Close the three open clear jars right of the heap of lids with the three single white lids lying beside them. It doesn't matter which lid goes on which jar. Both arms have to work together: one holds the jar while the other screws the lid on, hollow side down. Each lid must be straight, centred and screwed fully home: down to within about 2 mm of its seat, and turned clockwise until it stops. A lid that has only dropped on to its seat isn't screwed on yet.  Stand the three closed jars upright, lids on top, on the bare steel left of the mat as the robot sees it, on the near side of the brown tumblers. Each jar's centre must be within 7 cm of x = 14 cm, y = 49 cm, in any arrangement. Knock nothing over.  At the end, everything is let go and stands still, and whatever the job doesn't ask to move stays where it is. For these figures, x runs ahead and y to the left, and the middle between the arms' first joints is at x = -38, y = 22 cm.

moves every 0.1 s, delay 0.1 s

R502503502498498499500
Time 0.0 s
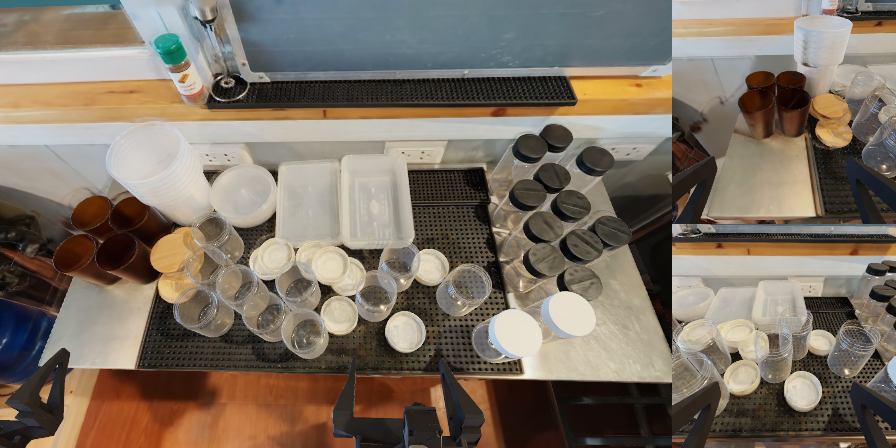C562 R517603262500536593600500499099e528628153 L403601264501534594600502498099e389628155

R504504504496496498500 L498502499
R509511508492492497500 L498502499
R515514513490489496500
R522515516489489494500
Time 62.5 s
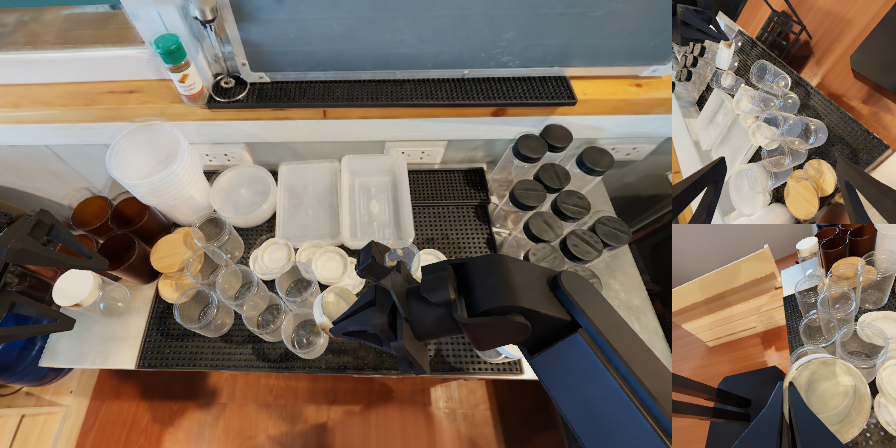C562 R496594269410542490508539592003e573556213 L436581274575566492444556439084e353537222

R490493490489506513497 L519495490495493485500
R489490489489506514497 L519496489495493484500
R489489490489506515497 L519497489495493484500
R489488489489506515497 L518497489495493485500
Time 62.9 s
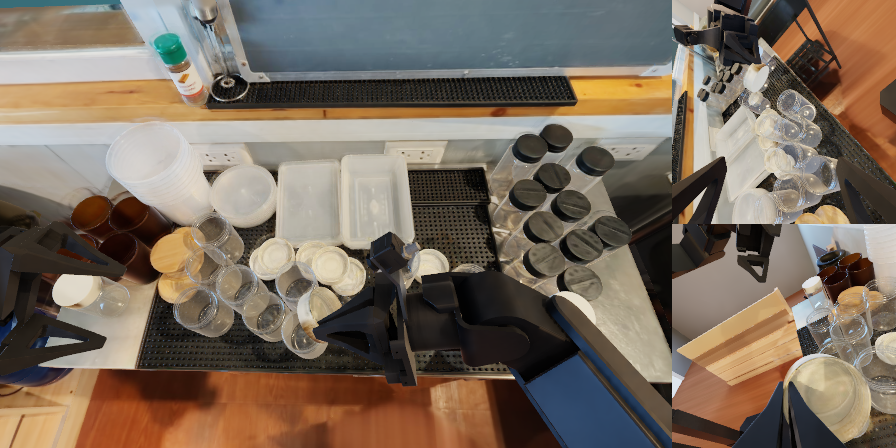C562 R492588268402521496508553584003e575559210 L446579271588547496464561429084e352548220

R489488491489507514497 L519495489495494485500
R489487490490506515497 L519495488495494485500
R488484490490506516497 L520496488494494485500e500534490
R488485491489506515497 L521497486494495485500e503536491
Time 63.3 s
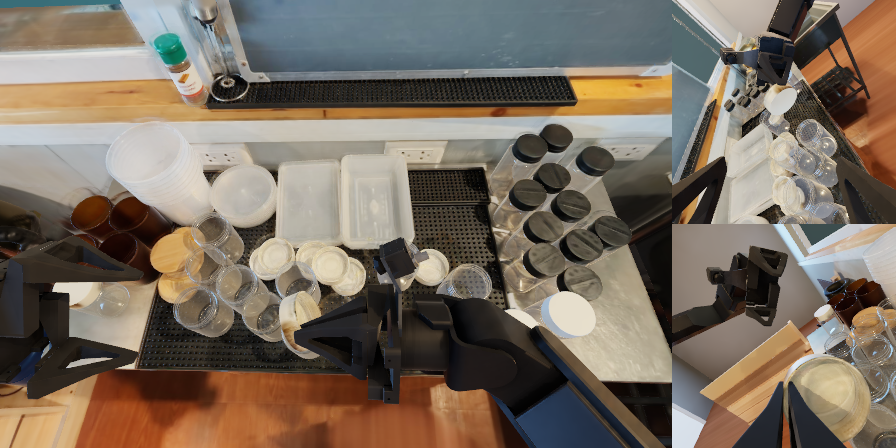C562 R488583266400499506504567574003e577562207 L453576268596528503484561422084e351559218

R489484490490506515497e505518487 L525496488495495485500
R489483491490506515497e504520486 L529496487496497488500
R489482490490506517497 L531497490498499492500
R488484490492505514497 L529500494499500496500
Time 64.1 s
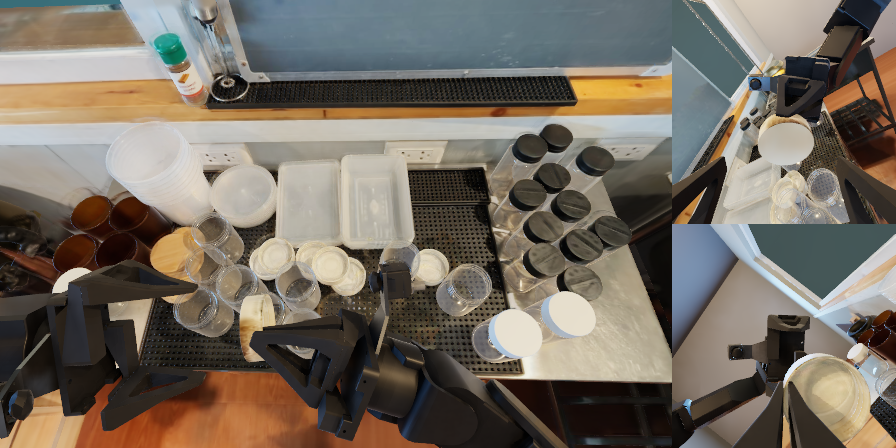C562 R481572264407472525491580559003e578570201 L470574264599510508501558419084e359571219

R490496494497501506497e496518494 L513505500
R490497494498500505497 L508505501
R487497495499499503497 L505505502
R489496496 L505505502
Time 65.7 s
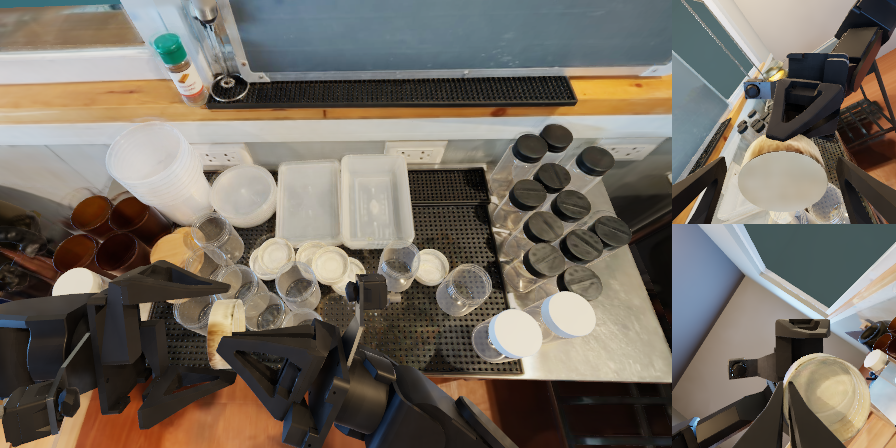C562 R475569263410467528487582556003e575578200 L476575265599510508501558418084e363573221

hold
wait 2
L500500500500500499461
L500500500500500499461
L500501500500500500475
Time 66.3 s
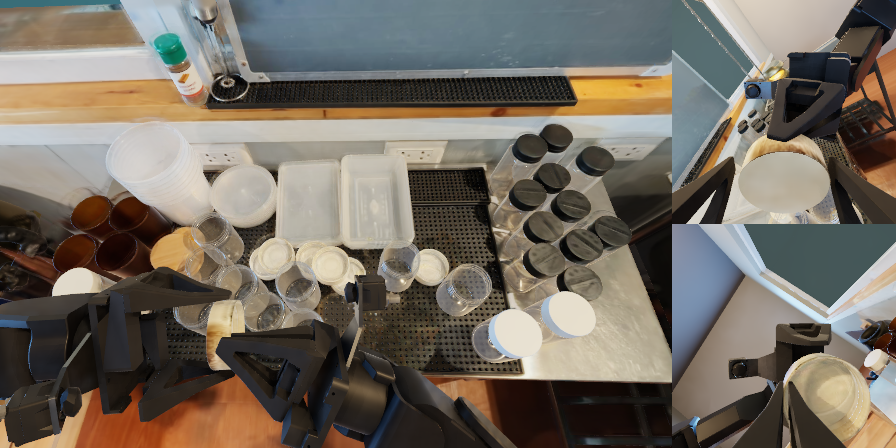C562 R475570263410466528487582556003e575578200 L476575265599510508501558418066e363573221

L499500501500500500486
L499499500500500500486
L499499501500500500486
R500500500500500500523
R500500500500500500523
R500500500500500500518
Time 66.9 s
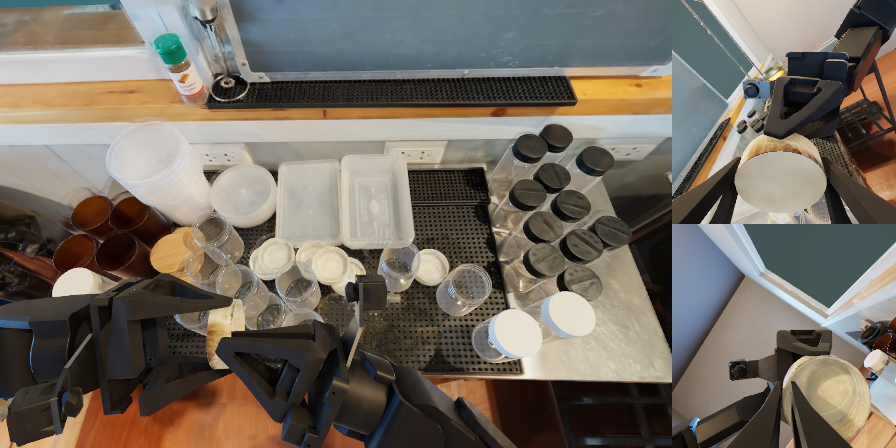C562 R475570263410466528487582556023e575578200 L476576265599510508501557418060e364573221

hold
hold
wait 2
R508503498
R516506495
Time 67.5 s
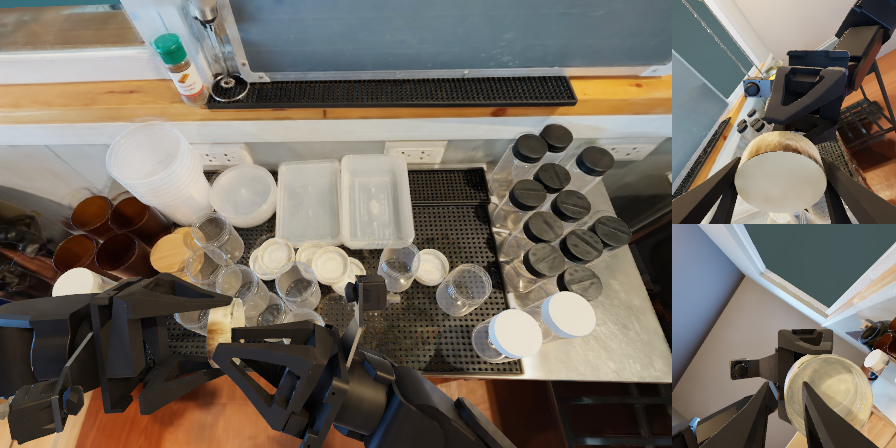C562 R475569262410465527486581557025e576578199 L476576265599510508501557418060e364573221

R528513495499503498500 L498499500498499500490
R539517496499505497500 L497498499496498500490
R534513498499505497500e517500475 L497499499497499500490
R527512504499509494500e514500477 L494496498493498501490
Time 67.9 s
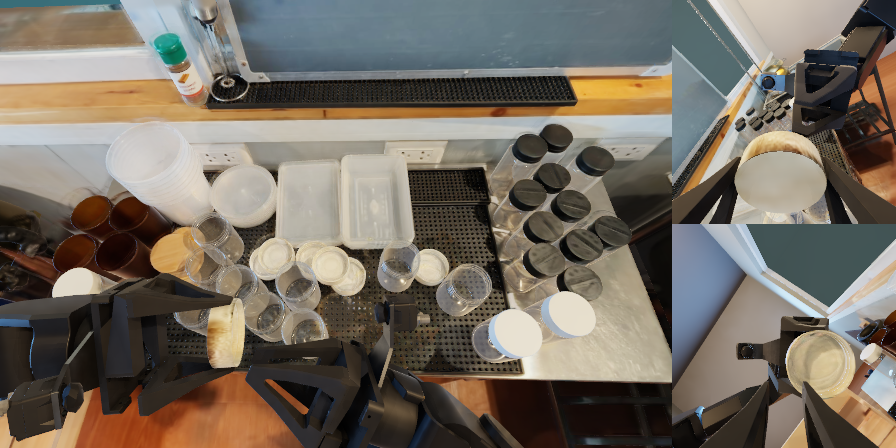C562 R483573259410467528488582557025e579577194 L476575265599510508501555416060e363573221

R524510507499513492500 L489494499488496501490
R524509505500515490500 L485493500488495502490
R524508506501517488500 L484493500486495502490
R520508505500516489500 L489494500486495502490
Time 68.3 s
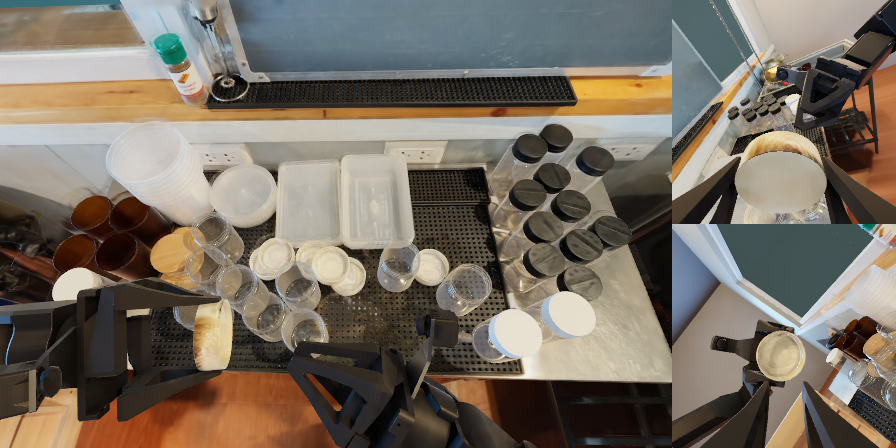C562 R491579262414478545508582556025e584575187 L473574264598514511505538407060e361573220

R518507503500515489500 L493495501486495502490
R519507504500515489500 L497496501486495502490
R519507504500515489500e509493485 L498496503487495502490
R519507504500515488500e508495486 L499495503487496502490
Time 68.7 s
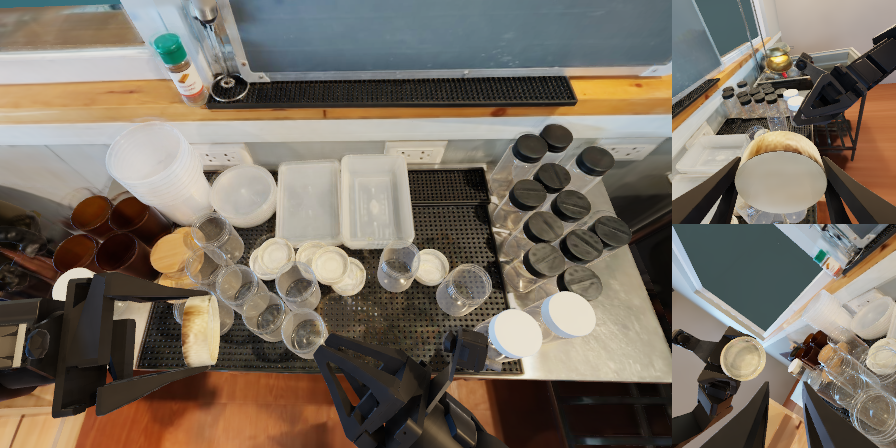C562 R498584265425494566537579549025e588571182 L471573266597520515513512402060e360572220

R518506504500515489500 L500495503486496502490
R518505504500516489500 L502494502486495502490e503500502
R518506504500516489500 L503494501487496502490e504501503
R516507503500514489500 L504492500486497500490
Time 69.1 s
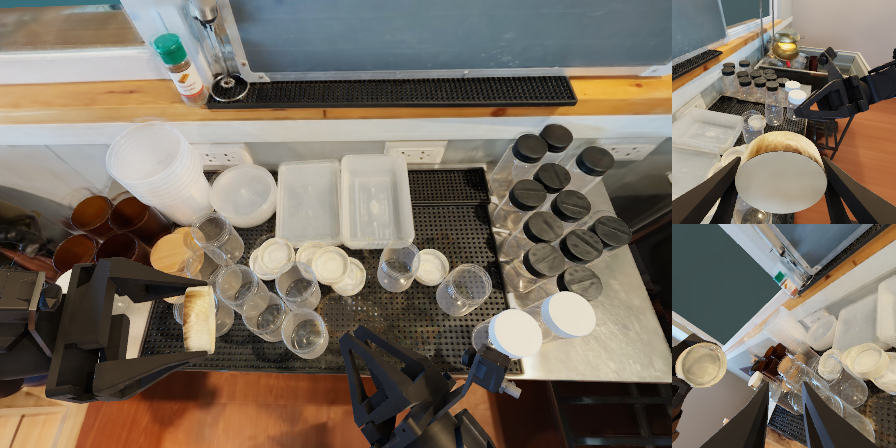C562 R504588268441504581557573538025e590571179 L470572268595527518521493402060e360571220

R517508503500514489500 L506493500486497501490
R518508504500515489540 L506492500486496501490
R514509504500515489540 L506489500487496501490
R512508504500514489530 L506489500487497501490
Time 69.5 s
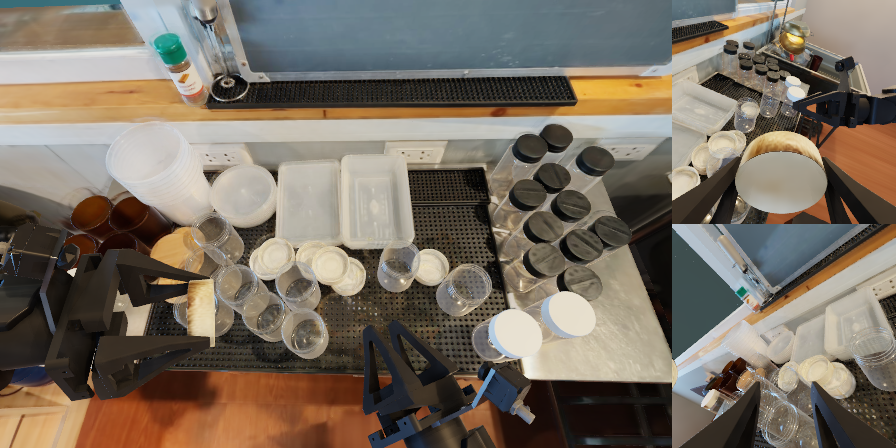C562 R513592270463512592576561522048e589571180 L471572270592533518529471409060e361570221

R507508504500513491511 L506488500487497500490
R508504506501513491500 L505488501487496500490
R509505507500514490500 L505489501487497500490
R509505507500514490500e484518515 L506489501487497501490e510500507
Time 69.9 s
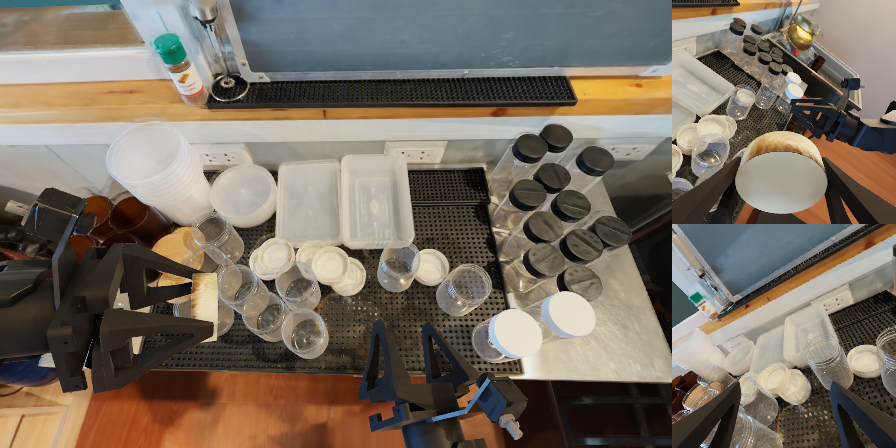C562 R520597273491519598589546499068e585576184 L472571271590540516536450421060e364569223

R508506507501514490500e482519515 L506489503487496501490e512500507
R510509507500514491500 L507488501486496499490
R513509508500515490500 L505490502486496500490
R515511509499516489500 L503489504487496501490
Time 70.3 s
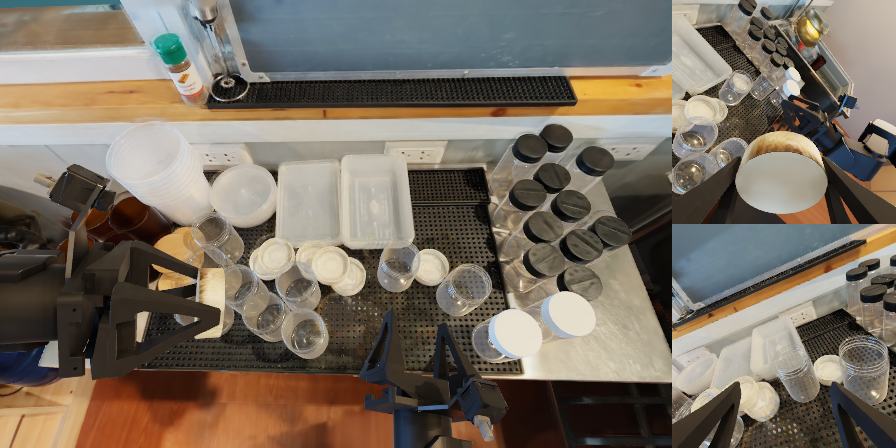C562 R525600274515518597592532480068e578583190 L473570272588545513543434438060e367569226

R513509511500515489500 L504488504487496501490
R514509511500515489500 L504489506486495501490
R516511510499516489500 L504490505486495500490
R515510510499516489500 L504491505486496500490
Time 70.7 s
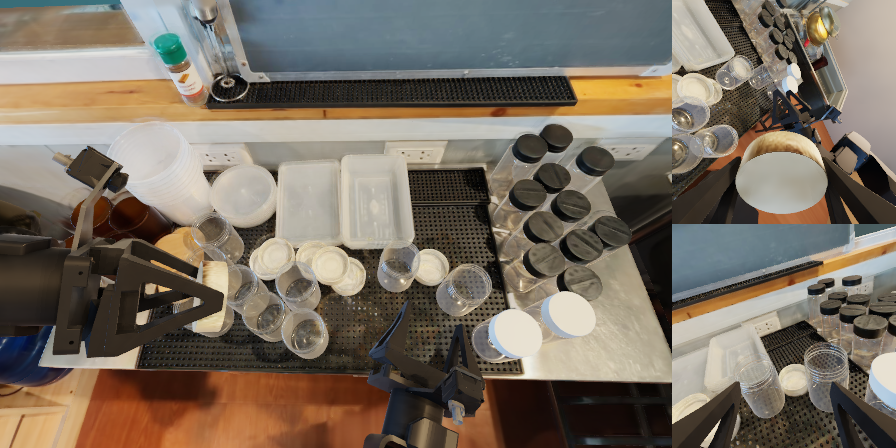C562 R531604276538515591590518460068e570588196 L474568273586550509548424457060e371566228

R513509510500514490500 L503492505487496500490
R511506508500510492500 L503492505492497500490
R511506506499509493500 L503491504494498500490
R511502506500508494500 L502493503494498500490
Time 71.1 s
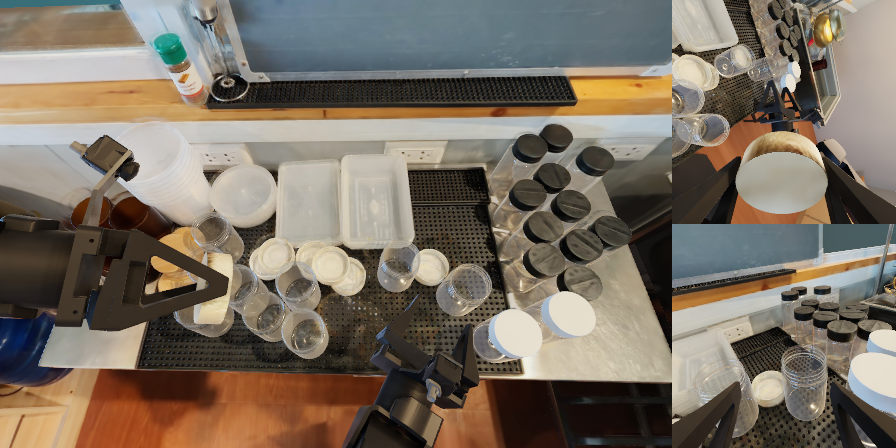C562 R535606279553509585584509447068e563593200 L475567274585552505551419471060e374565230

R508507505498509495500 L502492503495498500490e509502504
R507512501497509496500e477528492 L502493502494499500490e510503503
R505524498494507499500 L504494501496499499490
R510512500498507495500 L503498501495499500490
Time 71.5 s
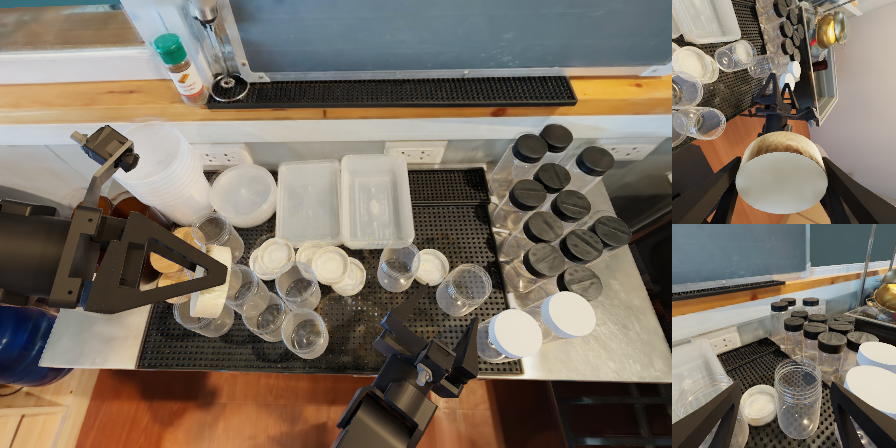C562 R535608280559506580580503440068e557599199 L475566275585553504553418478060e376565231

R513505503499508495500 L502497502495499499490
R508507502499506498500 L502496502497499499490
R504510500498502500500 L502495501
R505506499 L501495500
